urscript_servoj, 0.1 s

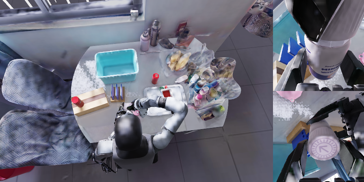R joints -121 -63 104 -22 -43 -28 14, 247 5 150, 18 55 -82, -64 69 33, 46. L joints -5 23 -43 -44 26 46 9, 268 32 100, 93 -31 -22, -37 -73 -57, 46. Camera -21 -20 1068, 37 -2 -93, -8 -100 -1
servoj([-2.1175, -1.0988, 1.8149, -0.3788, -0.7592, -0.4920, 0.2423]) # right
rq_move(113) # right
servoj([-0.0938, 0.4060, -0.7524, -0.7755, 0.4531, 0.8012, 0.1486]) # left
rq_move(113) # left

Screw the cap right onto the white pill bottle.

servoj([-2.1061, -1.0869, 1.8176, -0.3694, -0.7678, -0.4798, 0.2420]) # right
rq_move(255) # right
servoj([-0.0918, 0.4093, -0.7471, -0.7745, 0.4526, 0.8077, 0.1498]) # left
rq_move(255) # left
